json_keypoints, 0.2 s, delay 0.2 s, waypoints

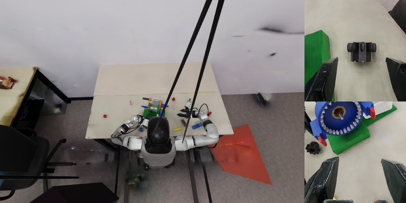R 272 -176 138, 30 78 -55, 81 -52 -29, 48. L 196 38 47, -12 -78 -61, -90 35 -27, 53. Camera -179 24 1119, 49 2 -87, 1 -100 -1
{"right": {"points": [235.4, -269.4, 204.1, 244.0, -158.2, 148.2, 299.2, -193.5, 128.3]}, "left": {"points": [210.5, 131.6, 120.8, 163.7, 50.7, 37.2, 229.1, 25.1, 57.3]}}

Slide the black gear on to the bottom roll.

{"right": {"points": [234.3, -268.9, 203.7, 244.0, -157.7, 148.1, 298.5, -193.1, 128.4]}, "left": {"points": [206.8, 115.9, 108.6, 160.0, 34.8, 25.1, 225.8, 9.6, 44.9]}}
